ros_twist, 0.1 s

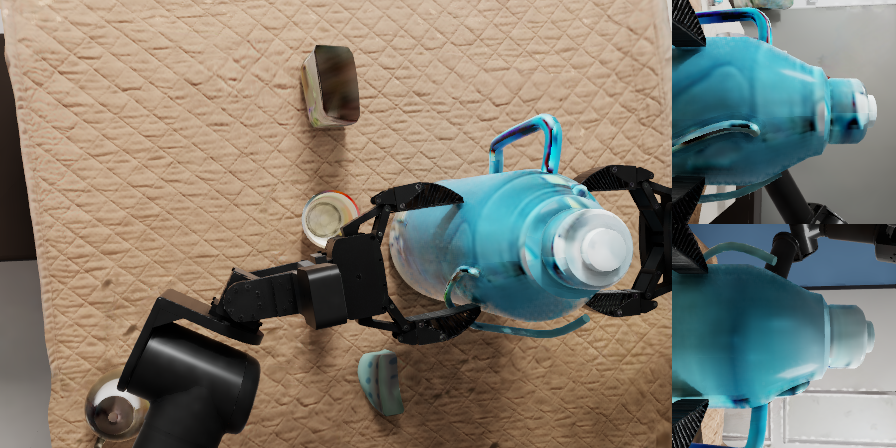R 277 -132 237, -3 100 0, 100 3 0, 104. L 269 -41 237, 16 -99 0, -99 -16 0, 105. Camera 297 200 856, 0 -15 -99, 0 -99 15

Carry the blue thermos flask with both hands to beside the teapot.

right_twist: {linear: {x: 0.002, y: 0.001, z: 0.026}, angular: {x: 0.00, y: 0.00, z: 0.00}}
right_gripper: {position: 0.088}
left_twist: {linear: {x: 0.002, y: 0.001, z: 0.025}, angular: {x: -0.02, y: -0.03, z: -0.01}}
left_gripper: {position: 0.088}
